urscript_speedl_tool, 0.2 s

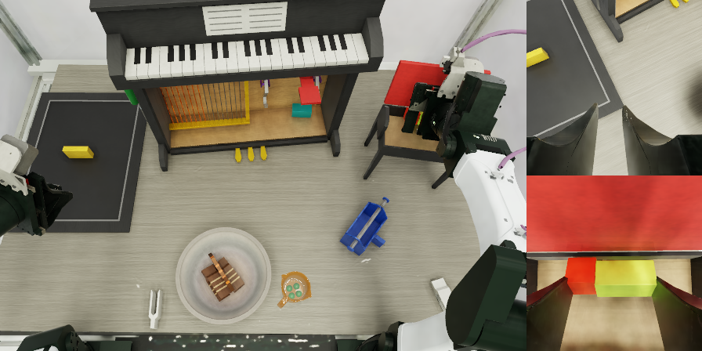R 355 650 450, 12 57 82, 99 0 -14, 75. L -334 578 245, 35 50 79, 91 0 -41, 26. Camera 826, 1 90 43, 100 -2 0

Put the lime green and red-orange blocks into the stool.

speedl(in_tool([-0.007, 0.004, -0.001, 0.00, 0.00, 0.00]), a=5) # right
rq_move(92) # right
speedl(in_tool([0.000, 0.000, 0.000, 0.00, 0.00, 0.00]), a=5) # left
rq_move(179) # left
